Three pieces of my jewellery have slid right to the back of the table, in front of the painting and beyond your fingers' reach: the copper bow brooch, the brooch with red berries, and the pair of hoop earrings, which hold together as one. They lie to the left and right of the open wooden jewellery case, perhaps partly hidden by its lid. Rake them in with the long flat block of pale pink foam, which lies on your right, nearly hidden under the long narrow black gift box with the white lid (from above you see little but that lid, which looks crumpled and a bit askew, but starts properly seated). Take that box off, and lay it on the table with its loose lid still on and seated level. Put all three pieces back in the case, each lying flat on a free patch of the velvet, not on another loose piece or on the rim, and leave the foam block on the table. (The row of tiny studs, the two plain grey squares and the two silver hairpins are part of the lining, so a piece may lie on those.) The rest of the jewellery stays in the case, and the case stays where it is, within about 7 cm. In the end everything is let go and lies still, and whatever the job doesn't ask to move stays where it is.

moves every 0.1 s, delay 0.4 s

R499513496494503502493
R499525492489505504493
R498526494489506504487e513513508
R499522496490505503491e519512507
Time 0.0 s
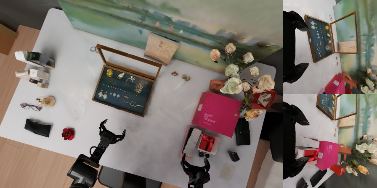C586 R573750190515559579598500481108e543686069 L465752230538560571587503451107e410687118

R497519496491502503494
R498514498494503502500
R499511498495503502494
R498510498496502502494e517505503
R500508499497502501500e522503502
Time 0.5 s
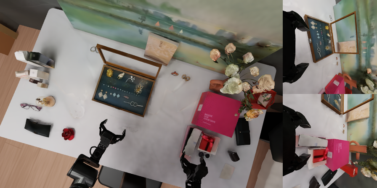C586 R573762186518573566596501472094e546690072 L465752230538560571587503451107e410687118

R500508499497500500500
R499507499497501501500
R499507499497501501500
R500506499497501501500e512503503
R499505499e515502502
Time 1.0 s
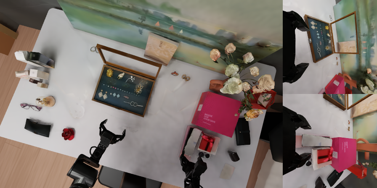C586 R573767184519579558595501468088e550693074 L465752230538560571587503451107e410687118

R500502500
hold
hold
hold
R500511503499502500500
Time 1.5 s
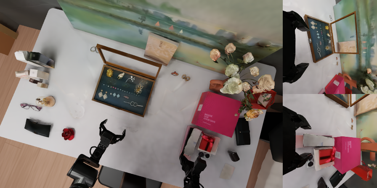C586 R573770184519582554594501467088e553695076 L465752230538560571587503451107e410687118

R500522506
R500525507500502501495
R500522506500502501495
R500513504e512504505
R499510502e516501502
R500512501
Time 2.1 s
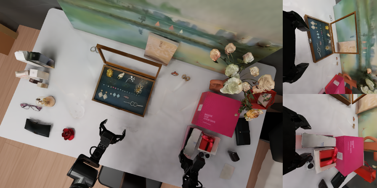C586 R573776185520582553594500465087e553697078 L465752230538560571587503451107e410687118

R499509500
R500503500500500500460
R500500501500500499460
R500500500500500500460e505499500
R499500500500500500460e505499499
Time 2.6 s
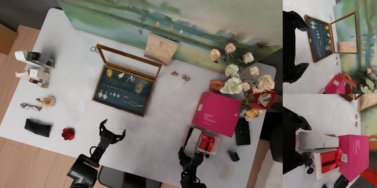C586 R573783186520582553593501463083e556699081 L465752230538560571587503451107e410687118

R500501500500500500460
R500500500500500500460
R495490500
R491480499
R493485500
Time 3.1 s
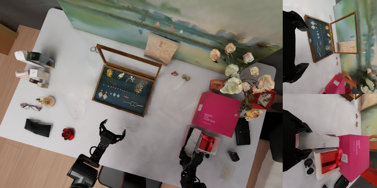C586 R573783186521582553593501463060e557699081 L465752230538560571587503451107e410687118

R498495500
hold
hold
hold
R486500499
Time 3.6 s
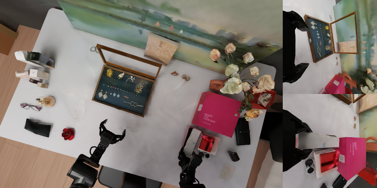C586 R570778186520582553593501463060e556698080 L465752230538560571587503451107e410687118

R471501498
R470501498
R471501498e499498498
R467501499e499498498
R460503497
R475501499
R475506498
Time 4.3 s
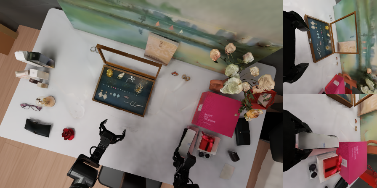C586 R562778185521582553593500463060e553698079 L465752230538560571587503451107e410687118

R471510498e498503503
R472509498e503503504
R486516500
R496525501
R498522500
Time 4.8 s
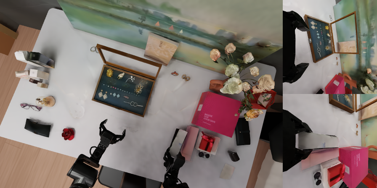C586 R548780184521582553593500462060e550698079 L465752230538560571587503451107e410687118

R499514500e510505506
R499506501501500500524e511503504
R500503501501499499524
R499501500500499500521
R500501499500500500506
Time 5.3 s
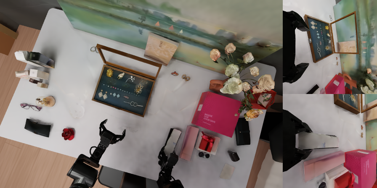C586 R542789184521582553593501463060e550700082 L465752230538560571587503451107e410687118

hold
hold
hold
R499488497
R498475496
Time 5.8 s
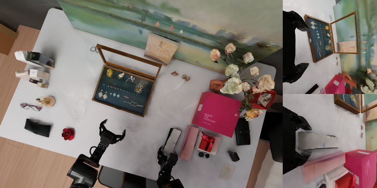C586 R542790184521582554593501463083e553701083 L465752230538560571587503451107e410687118

R498470496
R499471495
R500484496
R501495499e506499499
Re506501501
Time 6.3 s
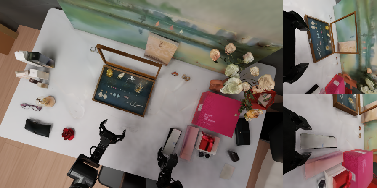C586 R542784183521582554593501463083e553699081 L465752230538560571587503451107e410687118

hold
hold
hold
R508499498505499498500
R515499495510498496500
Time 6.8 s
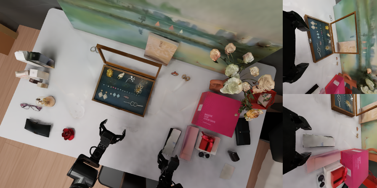C586 R542778182521582553593501463083e556696078 L465752230538560571587503451107e410687118

R520502488512498495500
R521502487514498494500
R524503487514498493500
R524503487514498494500
R525502488514498494500
R525503488513498493500
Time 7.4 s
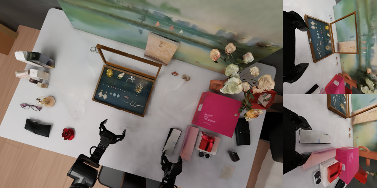C586 R548776182524570567594502465083e560693075 L465752230538560571587503451107e410687118

R516503492508498496500
R514503494507499497506
R515499496509499496506
R515502495507499496500
R512501497506500497500
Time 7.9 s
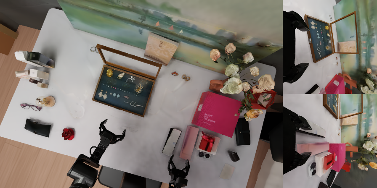C586 R560776177527547584595502469083e562691074 L465752230538560571587503451107e410687118

R509501498505500497500
R508501498504499498500
R508500499504499498500
R509500499504500498500
R508500499504500498500
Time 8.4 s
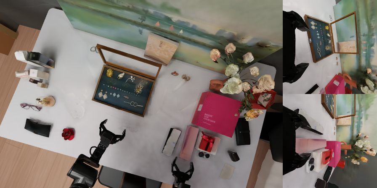C586 R565776175527534590596501470089e562694076 L465752230538560571587503451107e410687118

R506500499503500499500
R504500500
R502500500
hold
hold
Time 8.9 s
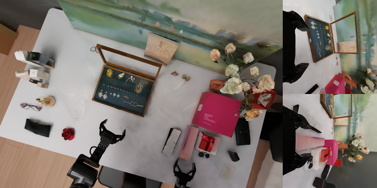C586 R569776174527527593596501472089e561697079 L465752230538560571587503451107e410687118

R503510503
R505519506500499499500
R505521507500499499493
R504520507500500500493
R502517505500500500490
R501514504500500500494
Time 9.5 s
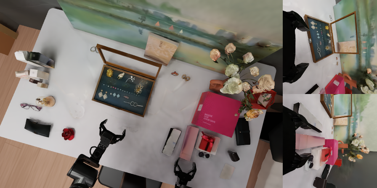C586 R570778174527526593596501472089e560699082 L465752230538560571587503451107e410687118

R500508502500500500460
R499503501500500500460
R499501500500500500460
R499501500500499500460
R499500500500499500460
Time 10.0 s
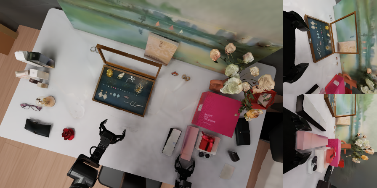C586 R571787177527526593596500472067e558705091 L465752230538560571587503451107e410687118

R499501500500500500460
R498490499
R496480499
R496474498
R497475497
